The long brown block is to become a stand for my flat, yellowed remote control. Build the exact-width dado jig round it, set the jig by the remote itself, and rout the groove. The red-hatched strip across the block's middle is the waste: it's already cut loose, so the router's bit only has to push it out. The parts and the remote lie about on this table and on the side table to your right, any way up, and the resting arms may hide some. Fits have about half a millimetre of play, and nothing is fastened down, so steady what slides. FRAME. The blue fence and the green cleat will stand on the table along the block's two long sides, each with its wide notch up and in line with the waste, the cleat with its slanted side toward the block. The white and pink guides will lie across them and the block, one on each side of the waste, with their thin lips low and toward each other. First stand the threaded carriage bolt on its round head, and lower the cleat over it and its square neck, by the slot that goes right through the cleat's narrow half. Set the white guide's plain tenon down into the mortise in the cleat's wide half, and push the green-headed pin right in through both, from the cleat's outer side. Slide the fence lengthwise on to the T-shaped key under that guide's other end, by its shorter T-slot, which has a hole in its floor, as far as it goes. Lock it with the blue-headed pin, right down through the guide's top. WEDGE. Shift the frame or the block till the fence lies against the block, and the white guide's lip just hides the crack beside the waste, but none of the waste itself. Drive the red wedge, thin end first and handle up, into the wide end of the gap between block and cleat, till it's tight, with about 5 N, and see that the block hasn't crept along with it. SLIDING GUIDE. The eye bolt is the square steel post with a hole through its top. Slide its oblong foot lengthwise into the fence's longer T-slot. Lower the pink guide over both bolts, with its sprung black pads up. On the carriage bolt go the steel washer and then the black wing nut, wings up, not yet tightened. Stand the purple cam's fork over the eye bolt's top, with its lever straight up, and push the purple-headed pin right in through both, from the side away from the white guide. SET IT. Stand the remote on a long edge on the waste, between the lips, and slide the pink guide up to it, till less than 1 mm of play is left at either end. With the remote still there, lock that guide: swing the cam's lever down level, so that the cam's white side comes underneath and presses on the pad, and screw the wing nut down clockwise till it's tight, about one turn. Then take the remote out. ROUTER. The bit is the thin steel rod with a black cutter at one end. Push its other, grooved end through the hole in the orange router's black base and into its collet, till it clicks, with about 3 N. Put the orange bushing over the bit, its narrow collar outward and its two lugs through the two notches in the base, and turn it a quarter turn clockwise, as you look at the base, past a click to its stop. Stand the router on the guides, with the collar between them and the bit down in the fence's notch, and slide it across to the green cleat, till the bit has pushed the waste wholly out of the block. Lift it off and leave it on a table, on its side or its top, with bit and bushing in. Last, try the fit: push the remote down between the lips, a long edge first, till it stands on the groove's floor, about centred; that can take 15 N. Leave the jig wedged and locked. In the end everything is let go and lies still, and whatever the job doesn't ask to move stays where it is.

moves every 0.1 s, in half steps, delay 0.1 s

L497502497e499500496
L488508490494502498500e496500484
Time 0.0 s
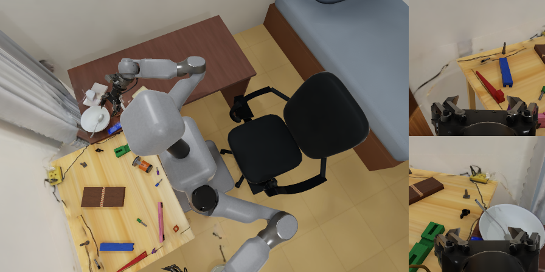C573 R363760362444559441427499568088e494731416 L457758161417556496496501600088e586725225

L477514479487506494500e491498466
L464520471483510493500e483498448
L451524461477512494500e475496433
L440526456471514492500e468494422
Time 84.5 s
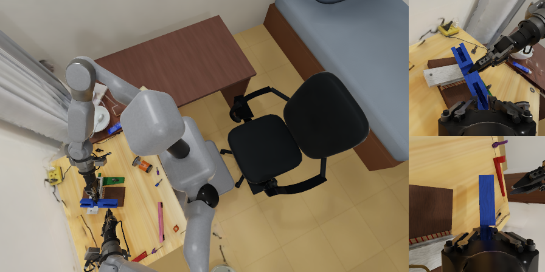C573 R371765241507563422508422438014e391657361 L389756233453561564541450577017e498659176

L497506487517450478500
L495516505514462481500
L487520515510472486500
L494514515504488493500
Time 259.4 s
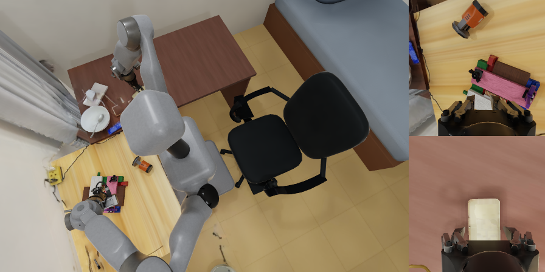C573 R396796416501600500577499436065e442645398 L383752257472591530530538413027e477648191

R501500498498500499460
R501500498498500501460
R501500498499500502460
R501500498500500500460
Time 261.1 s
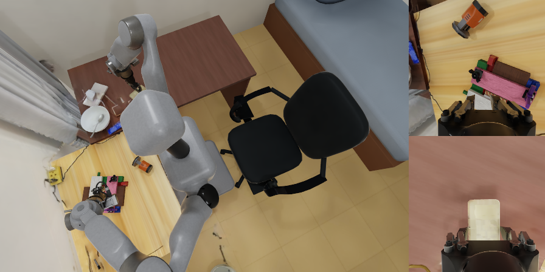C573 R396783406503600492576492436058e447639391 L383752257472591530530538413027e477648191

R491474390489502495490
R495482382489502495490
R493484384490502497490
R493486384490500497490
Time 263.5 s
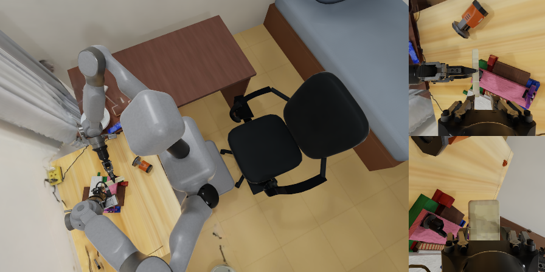C573 R386767264530540413551416479058e394668383 L383752257472591530530538413027e477648191

R496502491
hold
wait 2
L496518507
L494536513
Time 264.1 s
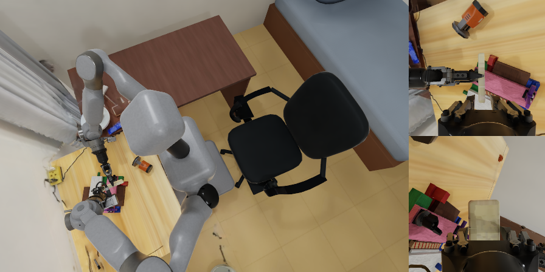C573 R385767263530539413550416480058e391670381 L382753257471591530530539413027e475648191

L496544515
L496540515
L494538513
L492538512
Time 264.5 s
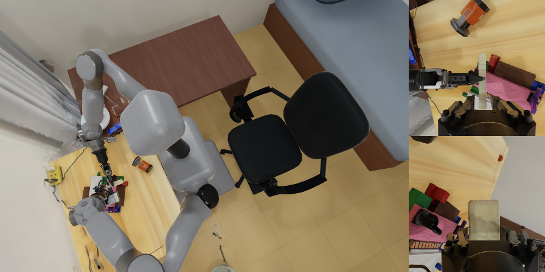C573 R385767263530539413550416480058e391670381 L381759260472591531529539413027e471650192

L494528507
L497516503
L498506501
hold
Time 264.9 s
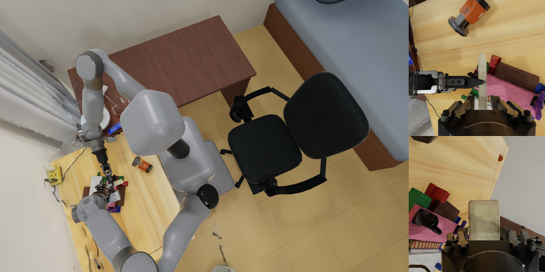C573 R385767263530539413550416480058e391670381 L380764261472591531529539413027e467652192

hold
hold
L498502499501500498472
L499502498501498498472
L501502498500498500483
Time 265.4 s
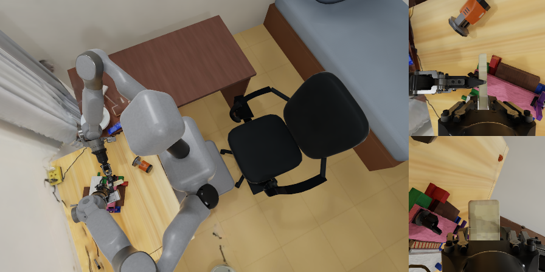C573 R385767263530539413550416480058e391670381 L380764261472591531530539413016e466652193

L501500498500500500486
L501500498498500499486
L501500498498500499486
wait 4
R500500500500500500514
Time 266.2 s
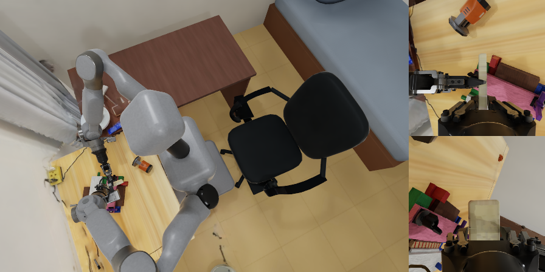C573 R385767263530539413550416480058e391670381 L380764261472591530530538413014e466651193

R500500500500500500507
R500500500500500500505
hold
hold
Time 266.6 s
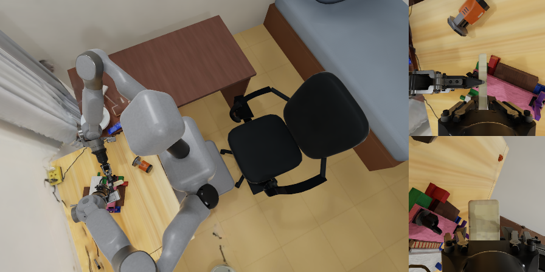C573 R385767263530539413550416480065e392670381 L380764261473591530530538412014e466651193

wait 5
R497496510 L505504489
R495490519 L508510477
R491488533 L509520459502486492490
R487484540 L508526448504474487490
R471484552504502507500 L489524449504460478490
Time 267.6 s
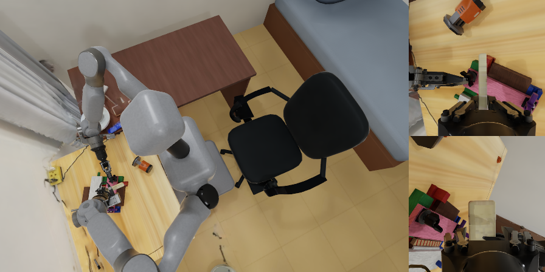C573 R384764269531539413550416480065e396668385 L381767254474592529539537416014e467652192

R458484561509504513500 L474520458506450472490
R438490568513506522500 L459514470505446474490
R420498571517506530500 L455512475505446474490
R408508568522506533500 L455510483505448474490
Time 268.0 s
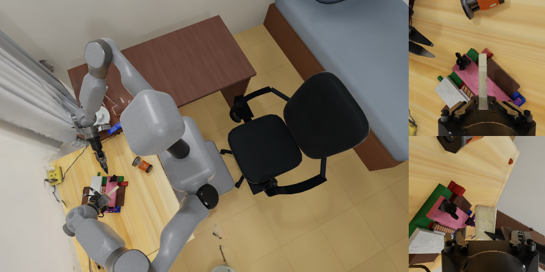C573 R375762280524548416560424473065e403664391 L376770248482595525571531437014e461653195

R405514565524508534500 L452510485505448474490
R403514564521508531500 L452514487506448472490
R405512565519506528500 L451518489506446472490e441550511
R422510555515504521500 L453534491505446474490e441564502
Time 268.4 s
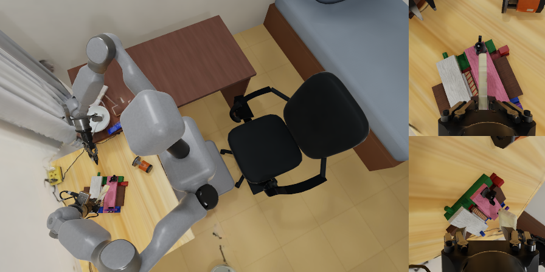C573 R356765294508564424573445460065e407659391 L368772245492597523594515471014e451658200

R440504544509504513500 L456546500507450475490
R468502524502502507500 L475548501505466483490
R489502509 L485542500503482490490
L496524499502492494490e491530487
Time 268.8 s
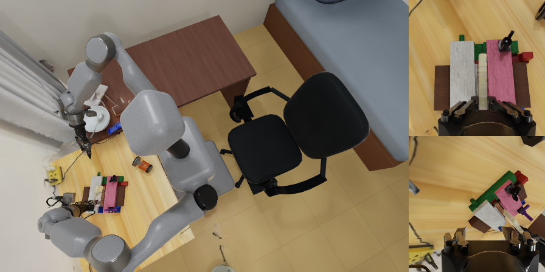C573 R347765301500569427577453456065e408658390 L361781244499597525600501502014e441669201

L500510500e498520485
L500498506
hold
hold
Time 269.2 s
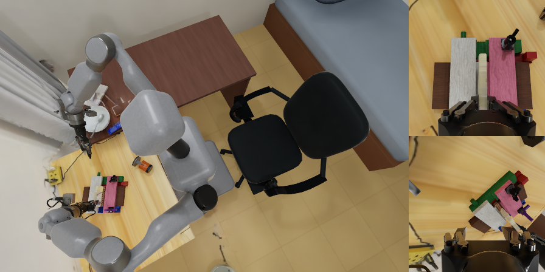C573 R347766301500569427577453456065e408658390 L361782244500597525600500503014e440672200

hold
L502510501
L502520501
L502526501
L502526501502500501490e500530479
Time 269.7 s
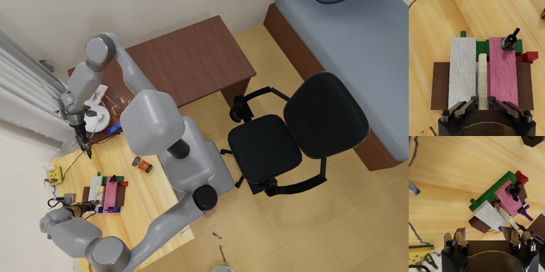C573 R347766301500569427577453456065e408658390 L361785244500597525600500503014e439674199

L504520501e503530476
L505510505
L500506506
L499506502
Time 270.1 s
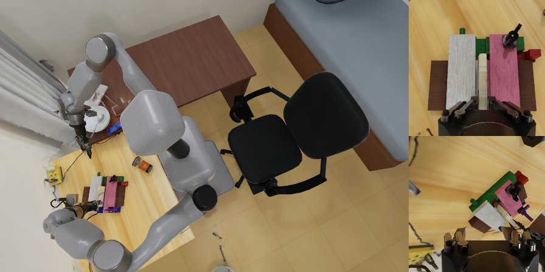C573 R347766301500569427577453456065e408658390 L361788244499597526600500503014e439677197

L500504500
Le500512492
Le500512492
hold
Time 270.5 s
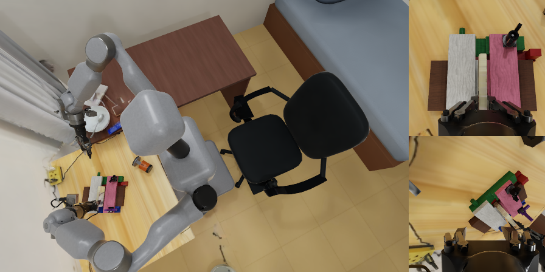C573 R347766301500569427577453456065e408658390 L361788244499597526600500503014e439678196

hold
hold
L501502502500500500514
L501502502500500500506
hold
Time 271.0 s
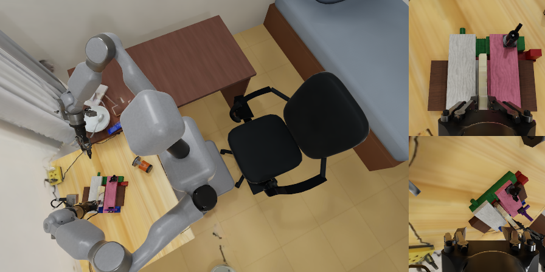C573 R347766301500569427577453456065e408658390 L361788244499597526600500503018e440678196

hold
hold
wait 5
R521504470505492505460 L501488496
R543510441509482513460 L500478494
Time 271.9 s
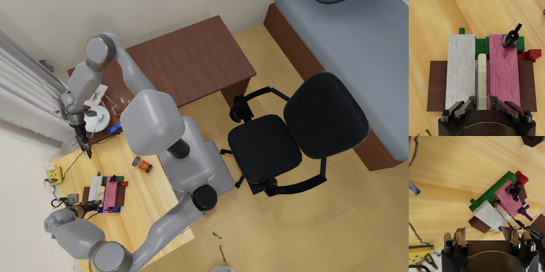C573 R347766299500570428578455457053e407657388 L361788244500597526600500503020e440678196

R566512412515466521460 L499464489
R575518403520458526466 L499458489
R577520395521450529478 L497452487e516492486
R578528399524448532492 L498452485e517494484
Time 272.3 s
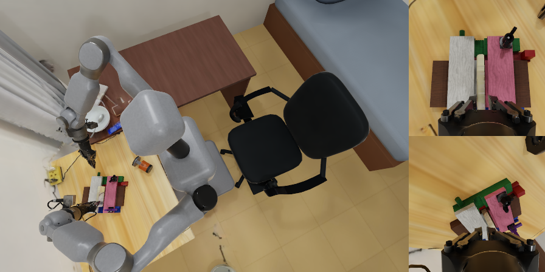C573 R358769283505578437593473474004e404651377 L362781243500597526600499503020e442675195

R572534406524448532500 L520450481502504501500
R572540412523448529500 L543450473501508502500
R562552418522452531500 L562476472501510502500
R562560420522452531500 L573502477500510500500
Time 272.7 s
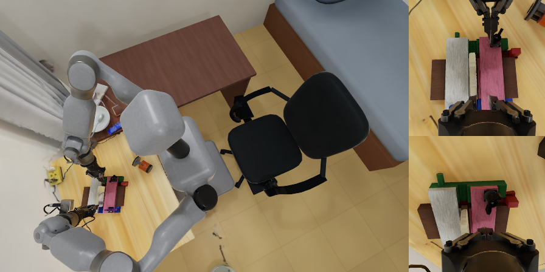C573 R373778262504590456599501512000e400644349 L369772237499596527600501498020e450672189

R553562436520460524500 L558526485501508498500
R539560451516468519500 L536532491500506500500
R521552470510478515500e469534456 L518530495
R514544481507484510500e460542487 L511524497
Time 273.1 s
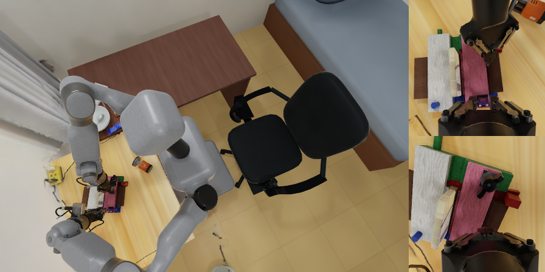C573 R381789252500594467593512535000e399645329 L377776236500596527600501494020e455672185

R507532490503490505500 L504512499
R502522492503494505500 L502506499
R499512496e484518506 L501502496
R501504498e486514515 L501502496
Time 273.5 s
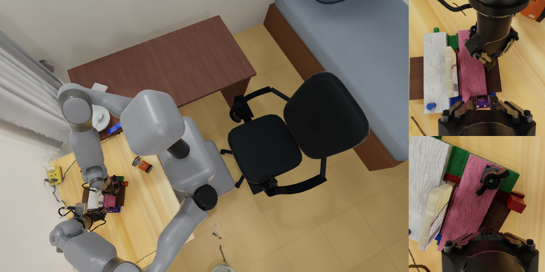C573 R382795251498595470590515542000e394650327 L377778236501596527600501494020e455672184

L501502496
L501502496
L501502496
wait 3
R496500499
R496500501
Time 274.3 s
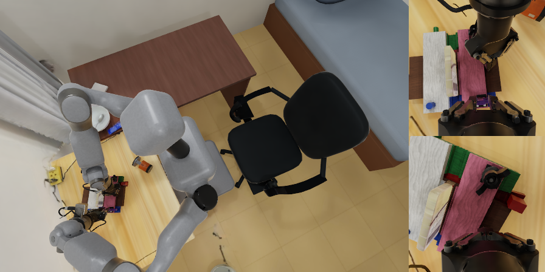C573 R382795251498595470590515542000e392652329 L378778235501596527600501494020e455672184

R494500500e483516522
R492500500e478522527
R494500498
R492500500
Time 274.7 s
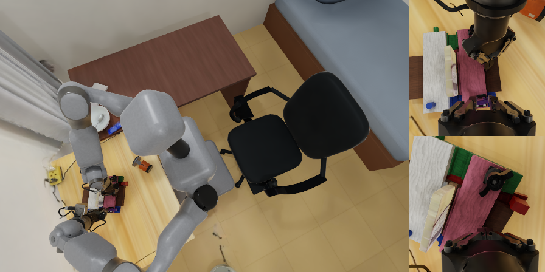C573 R381795250498595470590515542000e389655332 L378778235501596527600501494020e455672184

R490500499
R490502499e487514515
R492502500e487514515
R496500501
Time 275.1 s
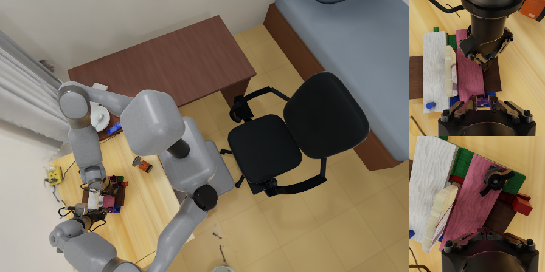C573 R380795250498595470590515542000e388656333 L377778235501596527600501494020e455672184

R496500501
R496500501
R496500501
R496500501
R496500501
R496500501
R496500501
R496500501
hold
L500500492
L503502482
L501502473
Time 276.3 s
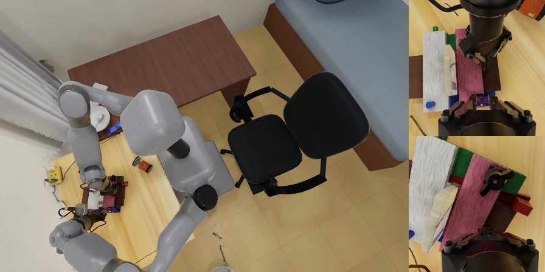C573 R380795250498595470590515542000e388657334 L378779234501596527600501494020e456673183

L502500471
L500504469
L500506471
L500512471
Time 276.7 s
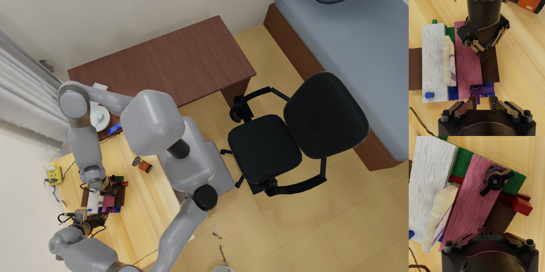C573 R380795250498595470590515542000e388657334 L378779229501596527600501494020e458673182

L499514473
L499518473
L501520475
L502524480
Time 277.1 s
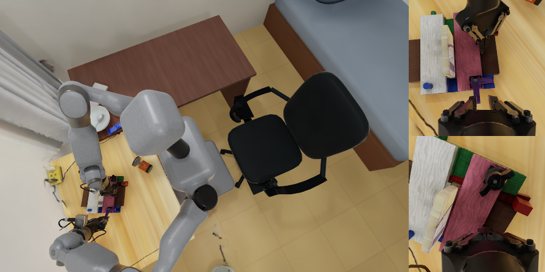C573 R380795250498595470590515542000e388657334 L378782224501596527600501493020e458675180

L502528480
L502536480
L503540482
L504532485
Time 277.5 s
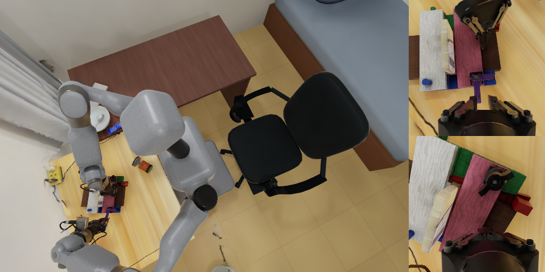C573 R380795250498595470590515542000e388657334 L377785222500596528600502493018e458677180

L506524487
L507518490
L505512491
L504506495
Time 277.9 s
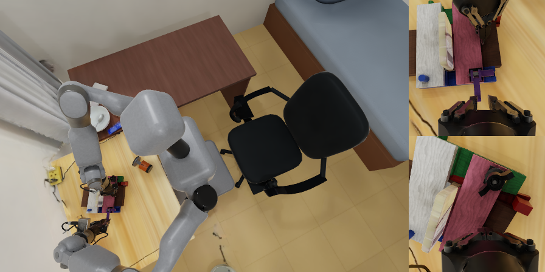C573 R380795250498595470590515542000e388657334 L378788220501596527600501494019e458678179

hold
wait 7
R501486502 L500488500
R503474503 L499476502
R507454504 L496456505
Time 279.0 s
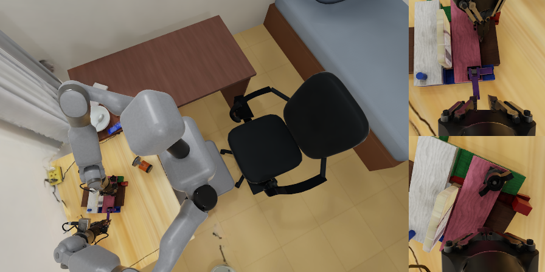C573 R379793251497595470590516541000e390655336 L379787220502596526600500494019e458677180

R515444506501498498500 L493440509
R507430533506490500500 L480448542503502503500
R495422561513486499500 L469462574506502502500
R478438587518484503500 L467500595506502500500
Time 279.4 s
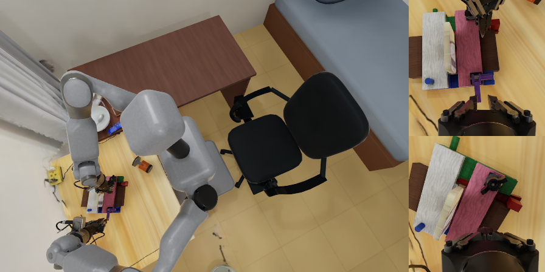C573 R379779258499597475587514547000e396648342 L376778227502596528600500494019e456675182

R467458603520480503500 L465528596
R479504575516486500500 L477550575504502499500
R489540539510492501500 L484552551
R506536516505494497500 L491540525
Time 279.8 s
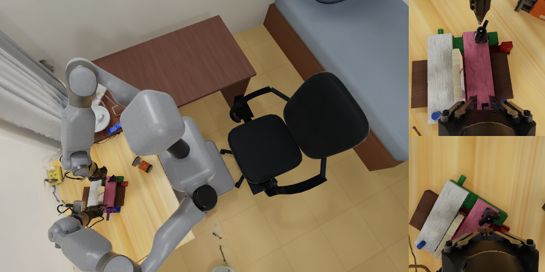C573 R372778273497599486581510557000e401643347 L371787241502595530600500494019e448678187

R511512505 L496526513
R511500499 L497510503
R511500499 L497502503
R511500499 L495498505
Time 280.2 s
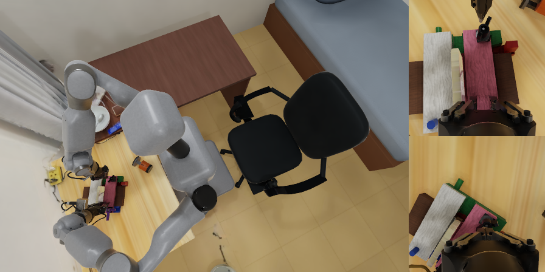C573 R372779274498599486581509558000e399644346 L371791242503595530600499493019e445681188

R511502499 L496496505
R509502498 L496496505
R504500499 L497496503
R504500499 L497496503
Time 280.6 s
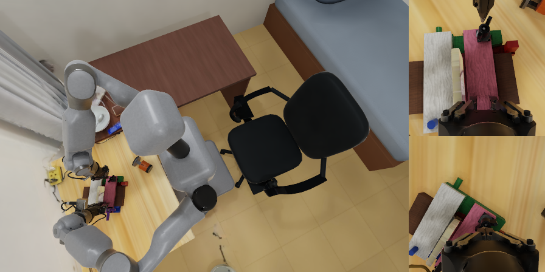C573 R373779274499599486581509558000e399644346 L371791242503595530600499494019e445681188

R504500499 L496496505
L496496505
L497496503
L496496505
L496496505
L497496503
L497496503
L496496505
L496496505
L497496503
L496496505
L496496505
L497496503
L496496505
L496496505
L497496503
L497496503
L496496505
L496500505
L496506507
L496510507504502501500
L496510507
L496508505
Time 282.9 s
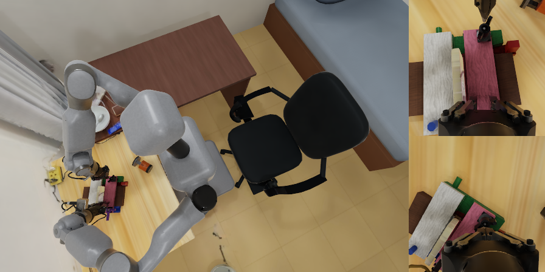C573 R373779274499599486581509558000e399644346 L371792242503595531600500493019e445682188

L499506504
L499506504
L499506504
L499504504
L499504504
L499504504
L499504504
L499504504
L499504504
L499502504
L499502504
L499502504
R492510514 L499502504
R486518529 L499502504
R489524524 L499502504
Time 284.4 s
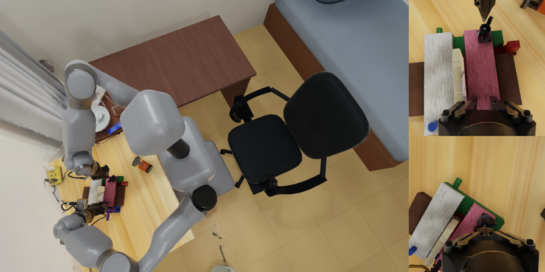C573 R372781277499599486581509558000e399645346 L370792243503595531600500493019e445682188

R497524510 L499502504
R499522502 L499504504
R498522501 L499504504
R505514504 L499504504
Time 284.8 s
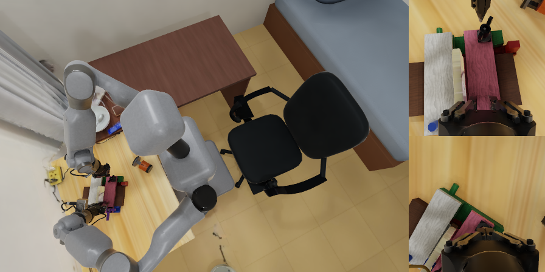C573 R372785277499599486581509558000e397646347 L370792243503595531600500493019e445682188

R512506508 L499504504
R517502505 L499504504
R516502500 L499504504
R516500494 L499504504
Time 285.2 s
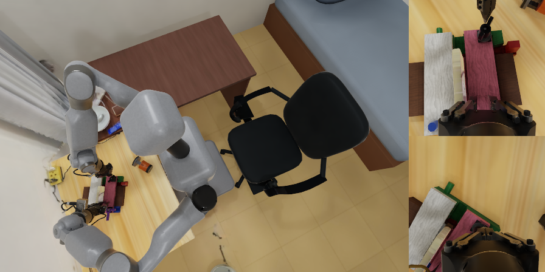C573 R375786278499599486581509558000e397646347 L370792243503595531600500493019e445682188

R519500491 L499504504
R518502486 L499504504
R518502480 L499504504
R508504479e500498477 L499504504
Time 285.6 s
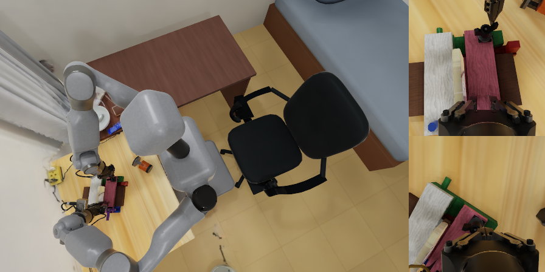C573 R378786276499599486581508558000e397646345 L370792243503595531600500493019e445682188

R499504481e498500479 L499504504
R493502481 L499504504
R489502480 L499504504
R484502483 L499504504
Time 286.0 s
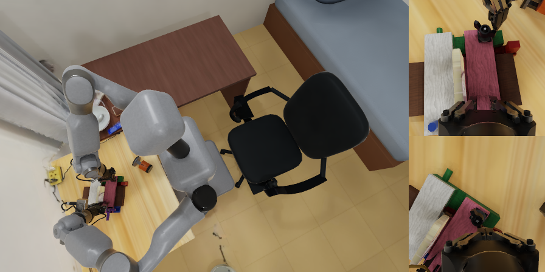C573 R378786272500599486581508558000e397646342 L370792243503595531600500493019e445682188

R483504487 L499504504
R479504492 L499506504
R479502494 L499506504
R477502500 L499506504
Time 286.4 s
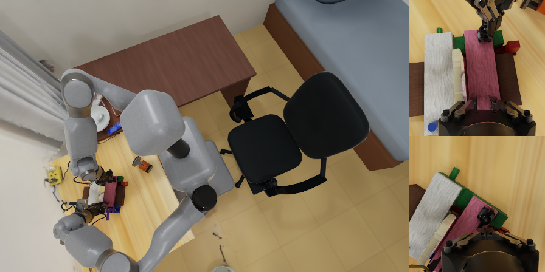C573 R375787270500599486581508558000e396647340 L370792243503595531600500493019e445682188

R476504506e489512511 L499504504
R478504511e489512516 L499504504
R482502512 L499504504
R485502517 L499504504
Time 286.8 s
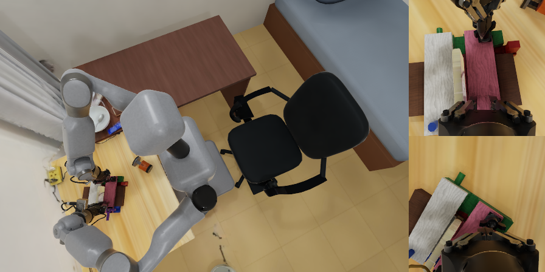C573 R371787271499599486581509558000e394649341 L370792243503595531600500493019e445682188

R488502520 L499504504
R492502521 L499504504
R498502520 L499504504
R504504522 L499504504
